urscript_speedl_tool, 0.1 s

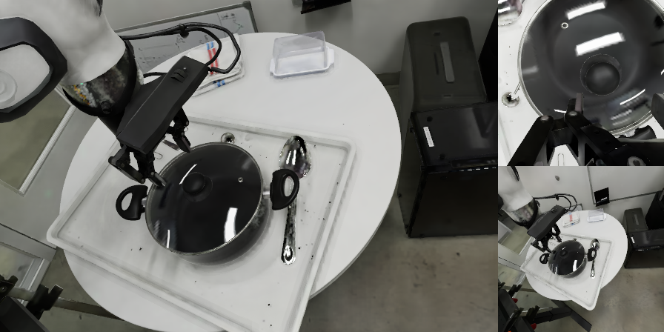R -245 395 308, 0 100 -2, -50 -2 -87, 68. Camera 615, -23 79 56, 96 27 0

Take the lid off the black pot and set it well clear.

speedl(in_tool([0.004, -0.001, 0.032, 0.00, 0.00, 0.00]), a=5)
rq_move(56)
